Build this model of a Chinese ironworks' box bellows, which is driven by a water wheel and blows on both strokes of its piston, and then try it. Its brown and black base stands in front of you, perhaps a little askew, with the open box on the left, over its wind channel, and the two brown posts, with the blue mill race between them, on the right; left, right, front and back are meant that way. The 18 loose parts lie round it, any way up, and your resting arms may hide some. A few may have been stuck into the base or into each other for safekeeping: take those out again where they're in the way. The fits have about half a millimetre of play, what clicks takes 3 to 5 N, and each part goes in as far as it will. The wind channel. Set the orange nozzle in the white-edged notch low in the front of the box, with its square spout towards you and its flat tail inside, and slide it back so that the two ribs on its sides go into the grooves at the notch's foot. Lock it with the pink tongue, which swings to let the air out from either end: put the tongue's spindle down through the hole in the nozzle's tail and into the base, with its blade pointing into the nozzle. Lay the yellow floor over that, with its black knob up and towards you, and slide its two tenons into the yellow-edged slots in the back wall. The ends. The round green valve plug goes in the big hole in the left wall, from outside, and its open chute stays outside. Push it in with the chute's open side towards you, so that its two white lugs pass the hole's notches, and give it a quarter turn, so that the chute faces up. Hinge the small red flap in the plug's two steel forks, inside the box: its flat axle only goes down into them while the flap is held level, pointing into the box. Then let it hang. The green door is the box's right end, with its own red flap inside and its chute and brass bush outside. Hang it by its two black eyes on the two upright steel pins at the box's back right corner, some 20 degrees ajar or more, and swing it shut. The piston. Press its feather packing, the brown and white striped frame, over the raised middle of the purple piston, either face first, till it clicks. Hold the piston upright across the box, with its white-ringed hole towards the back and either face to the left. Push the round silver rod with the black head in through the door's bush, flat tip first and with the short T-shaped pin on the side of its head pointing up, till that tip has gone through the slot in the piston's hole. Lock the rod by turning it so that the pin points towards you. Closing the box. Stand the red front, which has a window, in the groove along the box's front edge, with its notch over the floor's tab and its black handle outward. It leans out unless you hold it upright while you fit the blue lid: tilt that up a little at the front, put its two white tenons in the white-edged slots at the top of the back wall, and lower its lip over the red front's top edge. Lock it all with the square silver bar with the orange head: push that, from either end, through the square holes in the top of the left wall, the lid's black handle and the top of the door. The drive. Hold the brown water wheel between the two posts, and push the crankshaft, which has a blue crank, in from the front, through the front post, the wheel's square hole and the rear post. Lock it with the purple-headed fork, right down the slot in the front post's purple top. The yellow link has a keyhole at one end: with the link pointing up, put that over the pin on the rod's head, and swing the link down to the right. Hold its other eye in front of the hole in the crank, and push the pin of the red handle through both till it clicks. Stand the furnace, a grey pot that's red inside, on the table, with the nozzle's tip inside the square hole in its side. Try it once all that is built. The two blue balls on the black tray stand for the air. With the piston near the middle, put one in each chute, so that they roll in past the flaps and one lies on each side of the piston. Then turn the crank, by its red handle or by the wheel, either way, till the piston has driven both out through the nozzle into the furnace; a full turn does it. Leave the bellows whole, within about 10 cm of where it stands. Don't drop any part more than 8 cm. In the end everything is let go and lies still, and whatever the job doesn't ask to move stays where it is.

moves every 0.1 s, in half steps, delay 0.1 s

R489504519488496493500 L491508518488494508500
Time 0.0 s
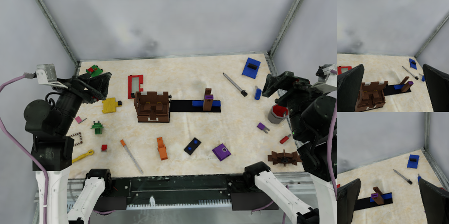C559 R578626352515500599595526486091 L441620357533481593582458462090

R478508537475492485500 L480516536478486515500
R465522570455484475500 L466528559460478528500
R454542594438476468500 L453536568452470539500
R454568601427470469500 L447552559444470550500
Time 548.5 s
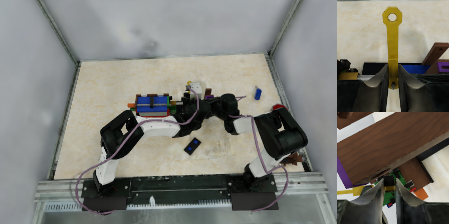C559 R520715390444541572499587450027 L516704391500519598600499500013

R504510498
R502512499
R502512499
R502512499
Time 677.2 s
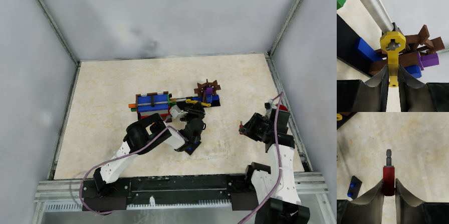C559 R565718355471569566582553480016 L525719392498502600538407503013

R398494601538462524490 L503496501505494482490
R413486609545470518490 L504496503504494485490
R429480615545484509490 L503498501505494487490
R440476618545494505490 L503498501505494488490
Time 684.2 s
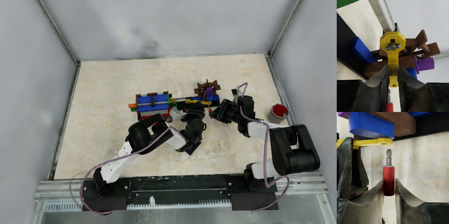C559 R541726380451553569576564505016 L525719393495500600531405502013

R496478520508498503490
R496476520510498502490
R498476519510498502490
R497476517508498503490
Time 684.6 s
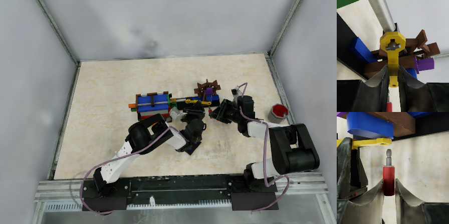C559 R541726381451553569576564505016 L525719393495500600531405502013

R496480515507498501490
R498486510
R501492506
R501492506
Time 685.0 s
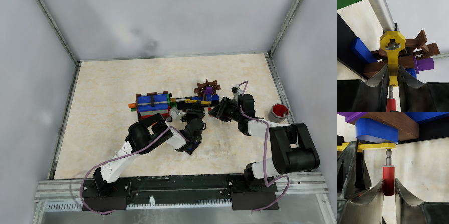C559 R540725382450551570576565507016 L525719393495500600531405502013

R501494506
R503494505
R503496505
R503496505
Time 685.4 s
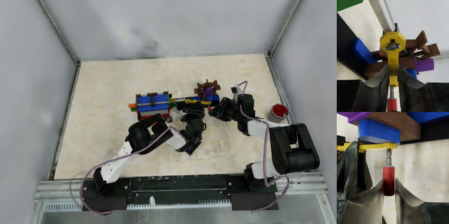C559 R540724382449551570575565508016 L525719393494500600531405502013

R503496505
R503496505
R503496505
R503496505
R503496505
R503496505
R503496505
R502496504
R502496504
R502496504
R502498504
R502496504
R501498502
R501498502
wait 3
R502496504
R502496504
R504496503
R504494505
R504494505
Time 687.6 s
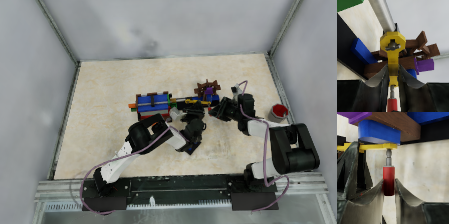C559 R540724382449551569575565508016 L525719393494500600531405502013

R504494505
R504494505
R504494503
hold
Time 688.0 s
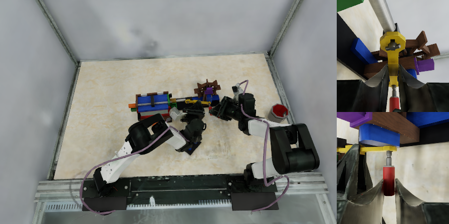C559 R541723383449550570576565508016 L525718393494500600530405502013

R498500496
hold
hold
hold
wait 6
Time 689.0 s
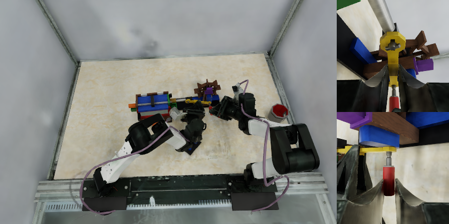C559 R541723383449550570576565508016 L525718393494500600530405502013

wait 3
R497500499
R496500502
R498500505
R499500507
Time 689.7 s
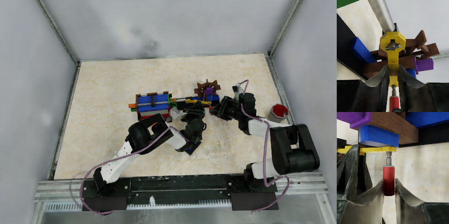C559 R541723383450550570576565508016 L525718393495500600530405502013

R499500512
R497500512
R496500515
R497500517
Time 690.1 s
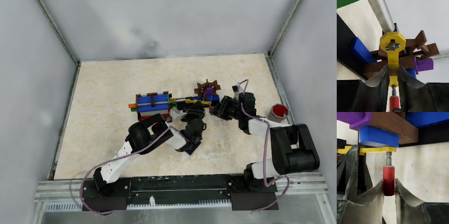C559 R541723383450551570576565507016 L525718393495500600530405502013

R498500519
R497502517
R498502514
R497502512
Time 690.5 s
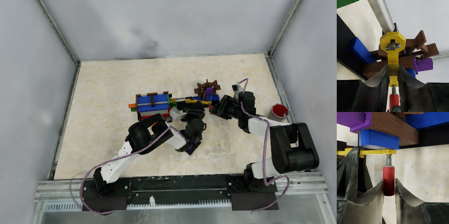C559 R541723384450551570576565507016 L525718393495500600530405501013

R497502512
R496502511
R498502510
R499500507
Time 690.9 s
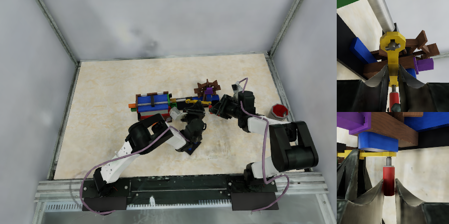C559 R541723385450551570576565507016 L525719393495500600531405502013

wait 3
R499498503
R500498504
R500498509
R501498511
R499498512
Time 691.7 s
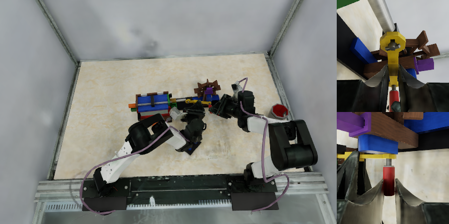C559 R541723386450551570576565508016 L525719393494500600531405502013

R499498512
R500498509
R500498509
R499496507
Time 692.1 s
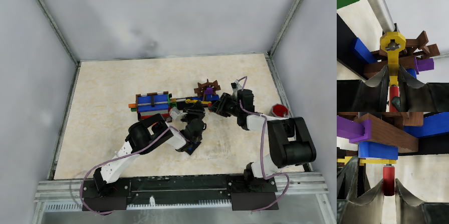C559 R541723388450550570576565508016 L525719393495500600531405502013

R500498504
R500498504
R500498504
R500496504
R500496504
R500496504
R500496504
R501496502
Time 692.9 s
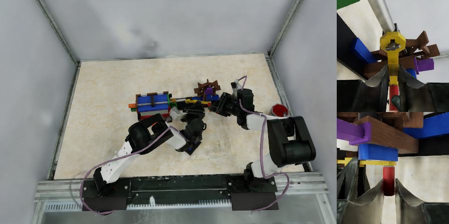C559 R541723388449551570576565508016 L525719393494500600531405502013

R501496502
R501498502
R501498502
R502498504
R501498502
R501498502
R500498504
R501498506
R500498509
R501498511
R501498511
